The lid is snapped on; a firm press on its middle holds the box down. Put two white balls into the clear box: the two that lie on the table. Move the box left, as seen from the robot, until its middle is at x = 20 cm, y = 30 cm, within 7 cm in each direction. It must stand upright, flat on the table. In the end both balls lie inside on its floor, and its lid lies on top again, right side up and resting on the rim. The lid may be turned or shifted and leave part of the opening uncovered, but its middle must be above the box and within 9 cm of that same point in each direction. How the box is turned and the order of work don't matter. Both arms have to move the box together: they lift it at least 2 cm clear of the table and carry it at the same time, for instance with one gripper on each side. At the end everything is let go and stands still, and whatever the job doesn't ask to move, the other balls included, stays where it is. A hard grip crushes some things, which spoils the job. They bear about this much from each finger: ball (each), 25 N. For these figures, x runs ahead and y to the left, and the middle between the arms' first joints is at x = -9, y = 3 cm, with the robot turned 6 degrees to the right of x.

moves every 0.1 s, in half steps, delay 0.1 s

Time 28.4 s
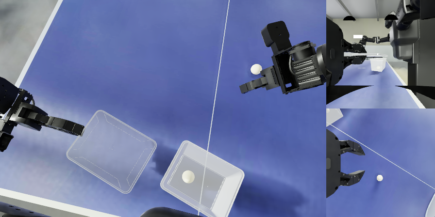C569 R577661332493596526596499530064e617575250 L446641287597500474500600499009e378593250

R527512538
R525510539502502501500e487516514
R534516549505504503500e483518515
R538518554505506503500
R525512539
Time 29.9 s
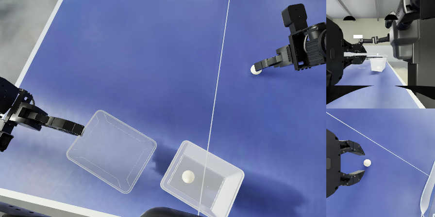C569 R594669356492594533597500523064e606579260 L446641287597500474500600499009e378593250

R505504509
R503502503
hold
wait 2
R494528508
R487556514
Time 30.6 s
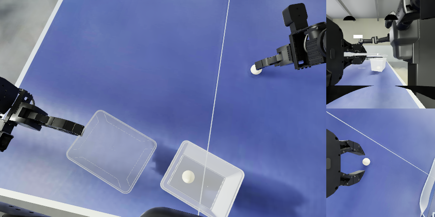C569 R595670357492594534597500523064e604580261 L446641287597500474500600499009e378593250

R486566510
R493558512
R499540511
R500530506
R501514504500500500494
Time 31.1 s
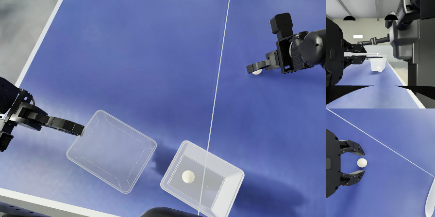C569 R593682361492594534597500523064e597587264 L446641287597500474500600499009e378593250

R500506500500500500494
R500500500500500500488
R500500500500500500488
R500500500500500500488
R500500500500500500488
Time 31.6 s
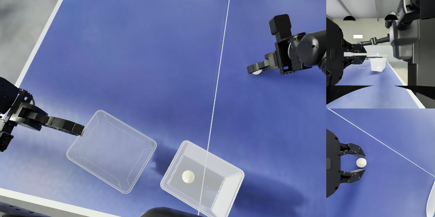C569 R593683361492594534597500523050e596587265 L446641287597500474500600499009e378593250

R500500500500500500488
R500500500500500500488
R500500500500500500492
hold
hold
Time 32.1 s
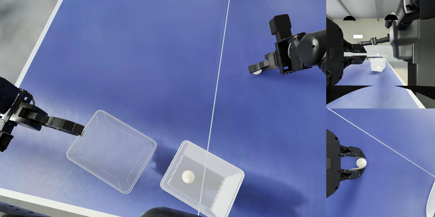C569 R593683361492594534597500523039e597587265 L446641287597500474500600499009e378593250

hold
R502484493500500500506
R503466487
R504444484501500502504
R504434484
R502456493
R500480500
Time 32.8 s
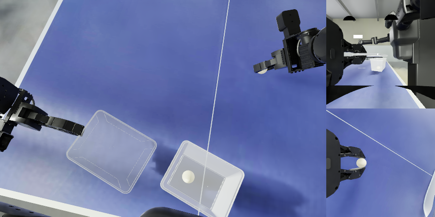C569 R594673357492594533597500523039e603582261 L446641287597500474500600499009e378593250

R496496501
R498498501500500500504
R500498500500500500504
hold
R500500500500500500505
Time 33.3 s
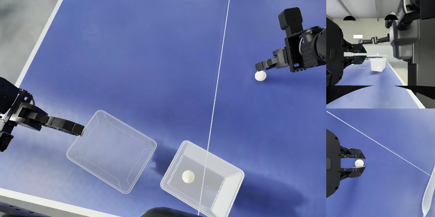C569 R594673357492594533597500523029e604582261 L446641287597500474500600499009e378593250

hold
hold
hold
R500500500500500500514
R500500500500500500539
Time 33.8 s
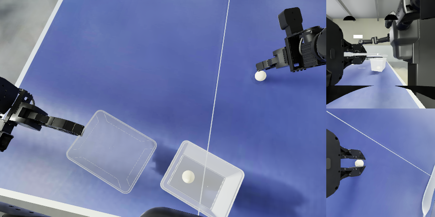C569 R594673357492594533597500523028e604582261 L446641287597500474500600499009e378593250

R500500500500500500536
R500500500500500500523
R500500500500500500508
hold
hold
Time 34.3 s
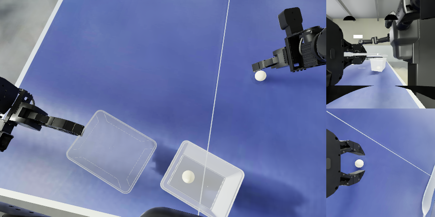C569 R594673357492594533597500523064e604582261 L446641287597500474500600499009e378593250

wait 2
R505528488
R512554476
R513554473
R508540485
R501530496
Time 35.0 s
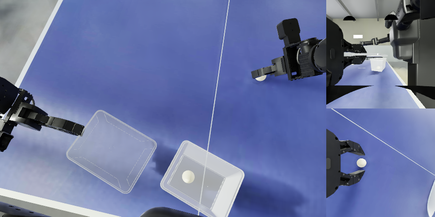C569 R595680354492594533597500523064e607585259 L446641287597500474500600499009e378593250

R499520496500500500494
R501510498500500500494
R500504500500500500488
R501504498500500500488
R501502498500500500488
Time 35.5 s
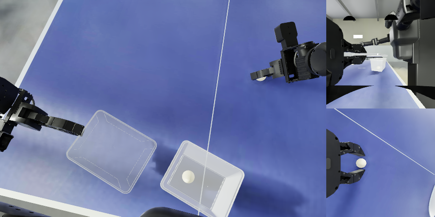C569 R595683354492594534597500523053e607587259 L446641287597500474500600499009e378593250

R502502499500500500488
R502502499499500498488
R502502499499500498489
R499502498498500501493
R499500498
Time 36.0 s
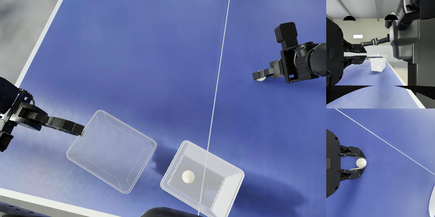C569 R595683354492594534597500523039e607587258 L446641287597500474500600499009e378593250

hold
hold
R502484493500500500506
R503468489
R504446486502500499504
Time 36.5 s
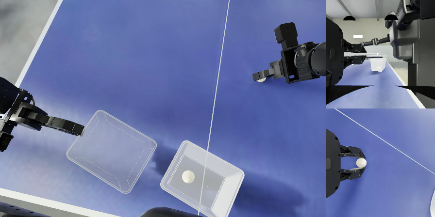C569 R596681352492594532597500523039e608585258 L446641287597500474500600499009e378593250

R504432486
R502452493
R501478502
R497496503
R499496502
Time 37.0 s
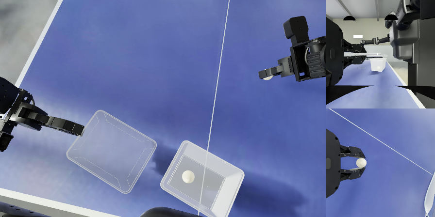C569 R596673350492594533597500523039e613582254 L446641287597500474500600499009e378593250

R499496502
R499496502
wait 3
R487490477498498501500
R472480452496498499500
R463474442496496499500
R472482460
R474482459498496499500
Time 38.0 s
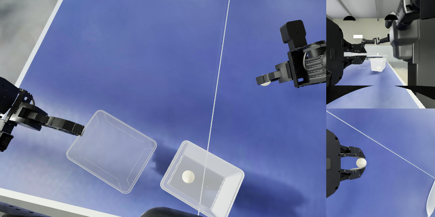C569 R590669340492595531597500525039e617580250 L446641287597500474500600499009e378593250

R469480448496496499500
R461474440496494499500
R474482459
R472482460498496499500e512508484
R469478448496496499500e514508482
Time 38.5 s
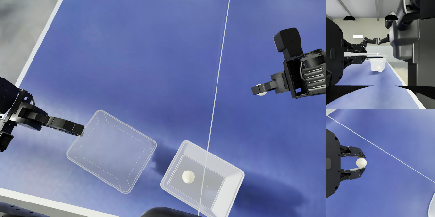C569 R584664329494596527596499527039e621579245 L446641287597500474500600499009e378593250

R460478438494496502500
R474486458
R474484459498496499500
R471480448495496497500
R462478440495496497500
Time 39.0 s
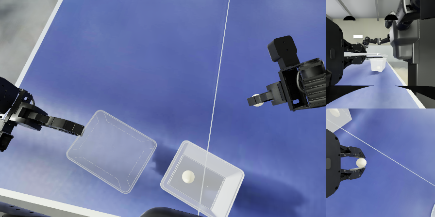C569 R576660317493597523596500530039e624579241 L446641287597500474500600499009e378593250

R476486459
R476486457498496499500
R471480448496496499500
R462478440496494499500
R476484459
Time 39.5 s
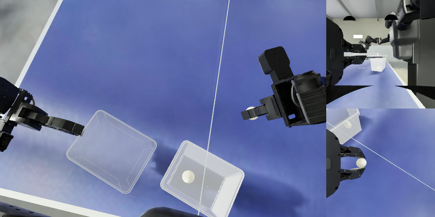C569 R568655304494598520595500532039e626577239 L446641287597500474500600499009e378593250

R476486457496498499500
R470482446495498497500
R462478438495494497500
R474484458e503504495
R476486459498498499500e503504495
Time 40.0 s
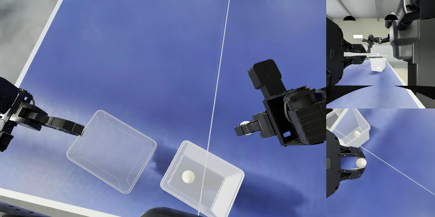C569 R561650291495599516594499535039e627575237 L446641287597500474500600499009e378593250

R467486447496498499500
R459484437496494499500
R473490456
R473494456496496499500
R466494445493496498500e492476508
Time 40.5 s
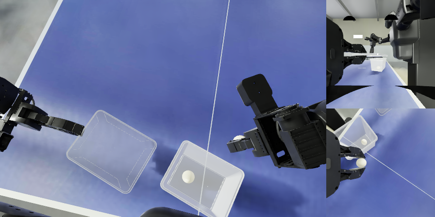C569 R554646280495599513593500537039e627574237 L446641287597500474500600499009e378593250

R458492437495494497500e489470513
R471494456
R471498456498496499500
R464500446496498499500
R457502435493494498500e478472525
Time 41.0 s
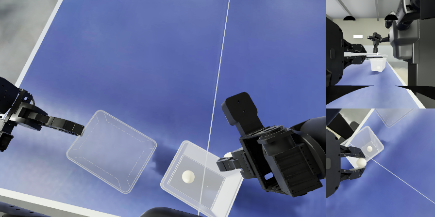C569 R545645267496599509592500539039e625570240 L446641287597500474500600499009e378593250

R471502454495496497500e481466520
R477516461497496497500
R469530455
R463540442496494499500
R477556463496496499500
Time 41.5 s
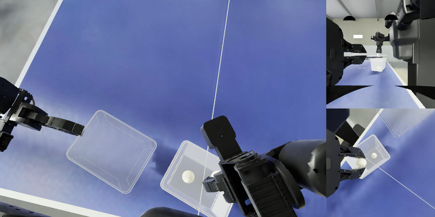C569 R537648256497600507591500541039e620568246 L446641287597500474500600499009e378593250

R491570484e482524524
R498576492e486526518
R503554495
R500556494
R498562499
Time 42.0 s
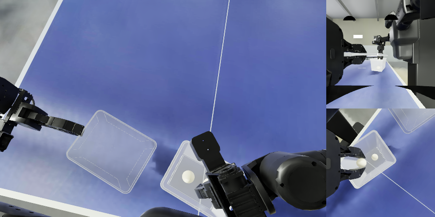C569 R534663253497600506590500543039e616574251 L446641287597500474500600499009e378593250

R500562494
R501550496
R499536496
R499530496
R499526496
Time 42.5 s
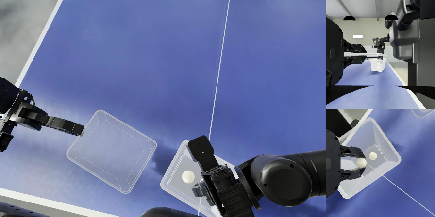C569 R534675254498600506591500543039e614580253 L446641287597500474500600499009e378593250

R501524496
R499520498
R499518498
R499516498
R499518498
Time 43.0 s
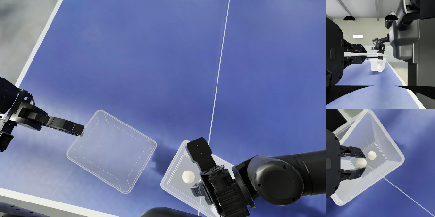C569 R534679254498600505591500543039e613583253 L446641287597500474500600499009e378593250

R499516498
R499510496498500501514
R499504496498500501512
R499502498500500500509
hold
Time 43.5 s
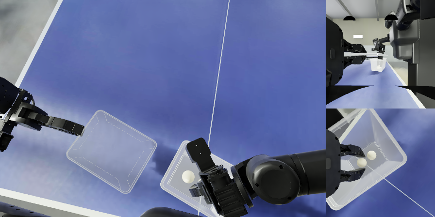C569 R534682254497600505591500542048e613584254 L446641287597500474500600499009e378593250

hold
hold
hold
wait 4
R502470499
R501440498
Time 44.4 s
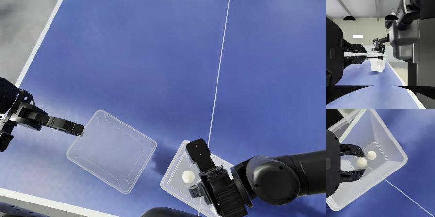C569 R534681253498600504591500542049e613584254 L446641287597500474500600499009e378593250

R501422504
R500444506
R500444506
R501434502
R499422504
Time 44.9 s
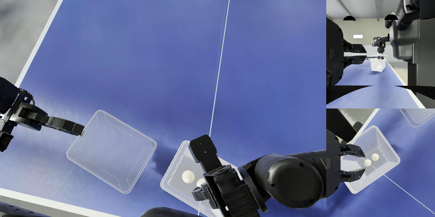C569 R534666252498600504591501542049e615576251 L446641287597500474500600499009e378593250

R500444506
R504444505502500506500
R510434497499502511500
R509430502503504512500
R516458498502508522494
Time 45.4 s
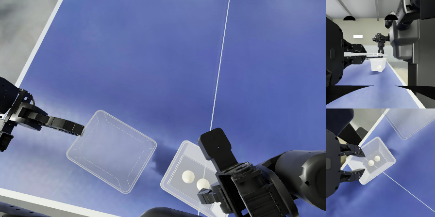C569 R536651250494600503591505542049e621568243 L446641287597500474500600499009e378593250

R523482492499512534494
R532492489496516537490
R531494485494514539493
R532496487494516539500
R535496490496518537500
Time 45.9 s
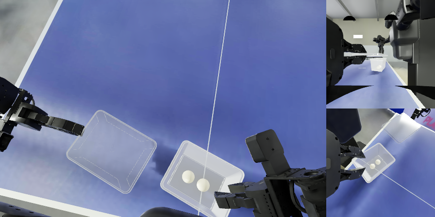C569 R541646247461592502587536533039e636575210 L446641287597500474500600499009e378593250

R531496491496514532500 L529502492
R527498492495512528500 L558502484
R523498494496512524500 L564502478e501494502
R523498492496512524500 L564502478e501498504
R523496492495510526500 L566504475
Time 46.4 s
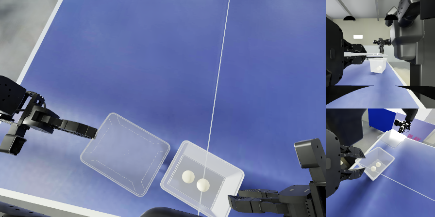C569 R547645244439579504577559524039e636582183 L459642284597501475499600499009e378594250

R525498493497510526500 L566500477
R526498495496512524500 L566502475
R523496494497512526500 L568502477
R523496494497510526500 L566500477
R523496494496510524500e482508459 L567500479
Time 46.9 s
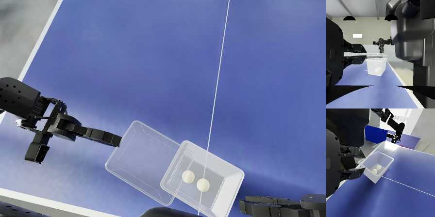C569 R552644241422563507563576516039e631586169 L476643279597501474499600499009e379599249

R523496494497510526500e482506464 L569500479
R523498492496510524500 L566500477
R519502495496510524500 L566500477
R515504496497510526500 L570500476
R513506496497510526500 L568498477
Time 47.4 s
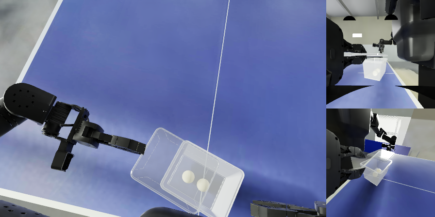C569 R556644239411544511545589510039e627589162 L493644274597501475499600500009e382608249

R508510500496510524500e492504488 L566498477
R502512501496510522500e496498495 L561498481
R501516498495508520500 L553498483
R501512498497506518500 L542498486
R501506502498504509500 L525498491
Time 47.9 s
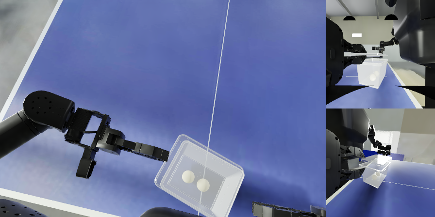C569 R557646239405528516529595505039e626591160 L506644270597501474499600500009e386616249

R499512504498506515500 L509496495
R497518505498508523500
R496522501496508524500
R498512501497504513500
R501512502497504511500
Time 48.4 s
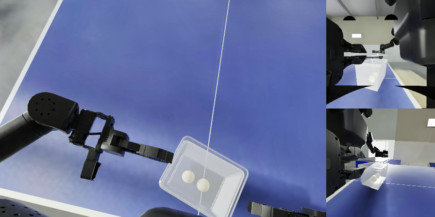C569 R556649239403514521515599502039e626593161 L508644269597500474500600499009e387618250

R500510506498506515500
R499516502498506515500
R499514502498504515500e512498522
R499512502497504513500e513496523
R500510500498502507500
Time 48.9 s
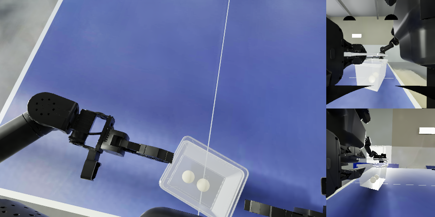C569 R556652240403502525502600501039e628594164 L508644269597500474500600499009e387618250

R501504498
hold
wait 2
R499500504 L500520500
R495500505 L500540500
R491500507 L500542500
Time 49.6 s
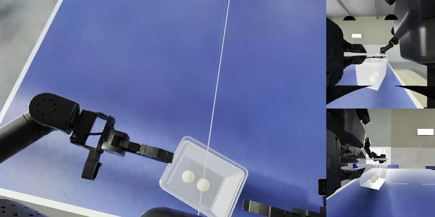C569 R556653240403500525500600500039e628594166 L508646269597500474500600500009e387619249

R491498505 L500532500
R491498505 L499524498
R491498507 L499522498
R490498507 L498524499
R489498505 L498524499
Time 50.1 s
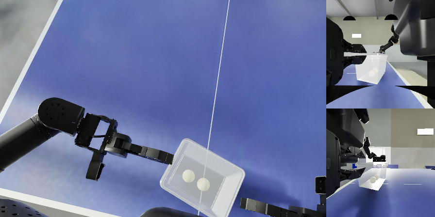C569 R554653242403500526500600500039e629594167 L508653269597499474501600500009e390623249

R484500509 L498520499
R480500512 L498514499
R481498507 L498510499
R490504503500500500476 L498508499501500502514
R496510501500500500476 L498508499501500502506
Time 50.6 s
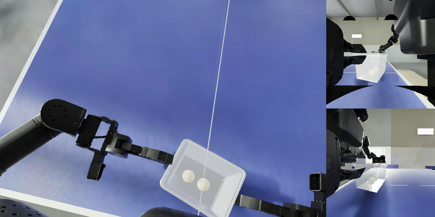C569 R550653244403500526500600500036e630594170 L508654269597499474501600500009e390624249

R498514501500500500481 L498506499
R495510504500500500493 L503502497
R493504504e509492518 L507502496
R493502506e509492516 L507500494
R492500502 L507498494
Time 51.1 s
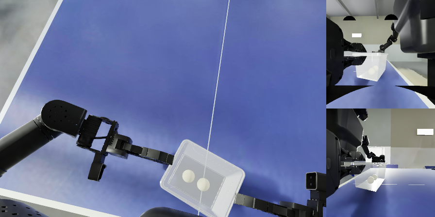C569 R549655245403500526500600500015e631594172 L509656269597501474499600500014e390624249

R494500500 L507496494
R494498500 L506496492
R494498502 L506496492
R494498502 L506496492
R496496499 L506496492
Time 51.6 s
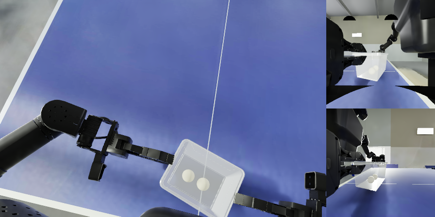C569 R549656245403501526501600500014e631593173 L509656269597501475499600500014e390624248

R496496499 L506496492
R494496500 L506496492
R494496500 L506496492
R494496500 L506496492
R494496500501500502492 L506496492499502498492
R494496500501500502492 L506496492499502498492
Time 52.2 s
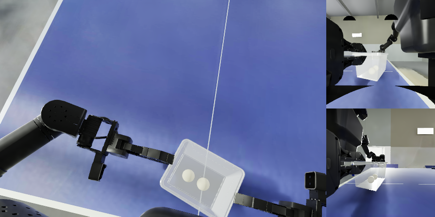C569 R549656245403501526501600500012e631593173 L509656270597501475499600500014e390624249

R494494500501498502495 L506496490499502498493
R494496500 L506496490499502498495
R494496500 L506498490
R494496500 L506498490
R494496500 L506500490
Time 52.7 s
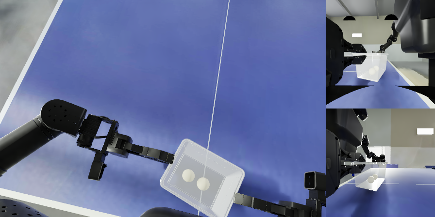C569 R549656245403500526500600500010e632593173 L509655270597501475500600500010e390623249

R494470500 L506474490
R494444500 L506446490
R480426510501498504500 L488430495499500496500
R466428520503496503500 L471432500499496496500
R450454529502490501500 L451458503499494498500
R437478534502486501500e539468601 L440480506499492498500
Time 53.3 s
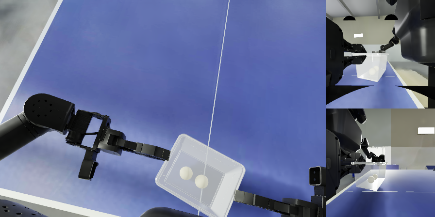C569 R545645247403501524501600499009e631592172 L504645271598501478499600500009e384613249

R433490535501486502500e539454632 L436494508499490498500
R432492531501486502500 L435496504498490499500
R429496528499484502500 L434498502498492501500
R431496528499484502500 L437500503498492501500
R430498526498484501500 L436502501496492501500
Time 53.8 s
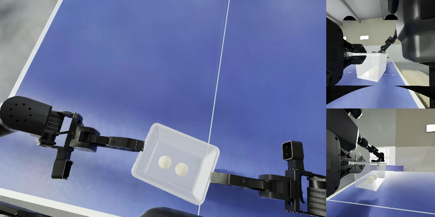C569 R530643258401500514500600501009e637583203 L487643277599500489500600502009e378584251

R431496528500484500500 L437500503496492499500
R431492534501486502500 L436496509498490499500
R431492536501486502500 L437494511498488499500
R429492536501486502500 L437494513499488498500
R430494538501486502500 L438496515499490498500
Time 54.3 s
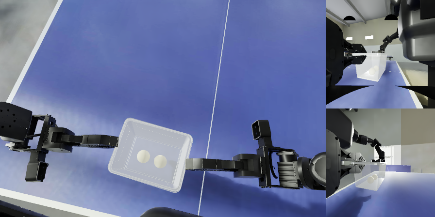C569 R514644266400501502501600499009e630580231 L469644280600501498499600500009e381567255

R456494523501492502500 L465496508
R456492521502492501500e472512541 L467494507499494498500
R442492531501490502500e461516552 L451492511499490498500
R430492538501488502500 L438494517499488498500
R455494523501492502500 L465496510499494498500
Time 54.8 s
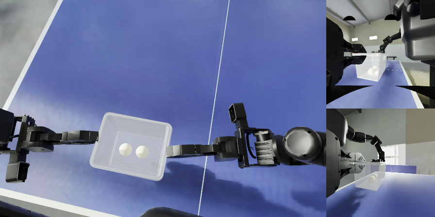C569 R502644274400501494501600499009e620581246 L455643284600501507499600500009e381562254

R455494523501492502500 L465496510499494498500
R442492531501488502500 L452492513499492498500
R430492538502486501500 L438494517499488498500
R453494524501492502500e459516532 L465496510499492498500e490508480
R453494524501492502500e458520528 L465496510499492498500e488512478
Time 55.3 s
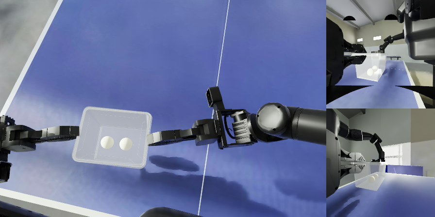C569 R490644281401501486501600500009e607583259 L443643287599501514499600500009e381561253

R442494531501490502500 L453492517501492498500
R430492538501488502500 L439494521501490498500
R453494524501492502500 L464496512501492498500
R454506521501492502500 L465508510499492498500
R449514525501492502500 L460514513499492498500e485534483
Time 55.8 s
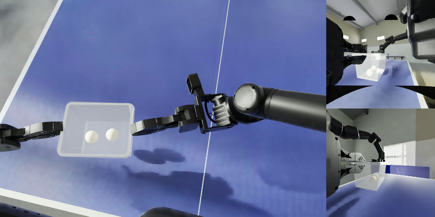C569 R478644289402501478501600500009e594586266 L431644291598501522499600500009e379564250

R447516525501492502500e434540518 L460518513499492498500e484536481
R468520513e464544504 L482522509
R485524504 L497526503
R491524498 L504524501
R491518498 L505520503
